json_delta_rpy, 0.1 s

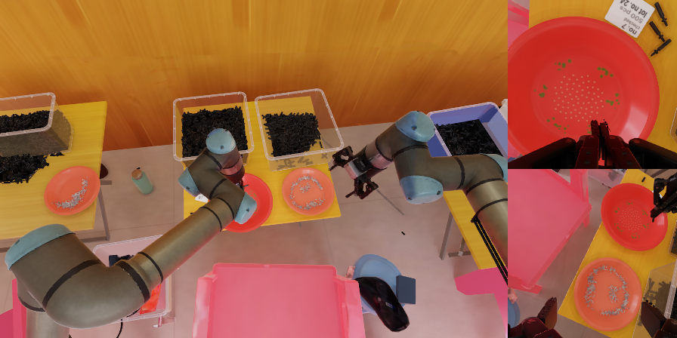R 519 -255 268, 4 33 -94, 87 45 20, 88. L 606 47 95, 1 -15 -99, 98 18 -2, 4. Camera 123 31 1129, 47 -3 -88, -7 -100 0

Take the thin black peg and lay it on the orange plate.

{"right": {"position": {"x": 11.7, "y": 22.8, "z": -13.0}, "rotation": {"roll": 2.8, "pitch": 2.8, "yaw": -4.4}}, "left": {"position": {"x": -1.6, "y": -7.6, "z": 0.9}, "rotation": {"roll": -0.4, "pitch": -0.2, "yaw": -2.2}, "grip": 0.00}}
